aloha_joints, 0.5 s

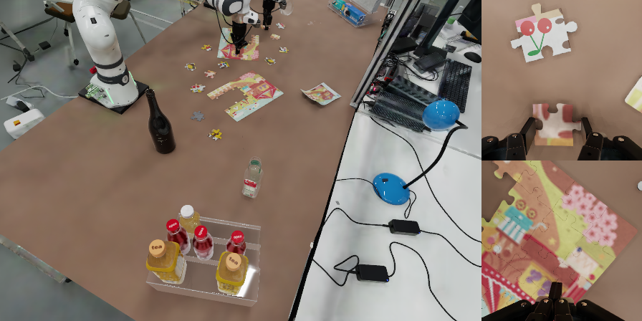R joints 55 38 8 -103 -6 142 4, 303 53 29, -1 1 -100, 88 -47 -1, 0. L joints -24 8 5 -165 5 173 -57, 321 418 10, -1 1 -100, 57 -82 -1, 57. Camera 851 -1140 873, -20 53 -82, 90 44 6
[-0.421, 0.144, 0.086, -2.876, 0.082, 3.017, -0.996, 0.64, 0.954, 0.667, 0.132, -1.793, -0.109, 2.484, 0.067, 0.00]

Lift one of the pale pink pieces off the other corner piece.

[-0.416, 0.091, 0.080, -2.883, 0.067, 2.971, -0.982, 0.75, 0.954, 0.667, 0.132, -1.793, -0.109, 2.484, 0.067, 0.00]
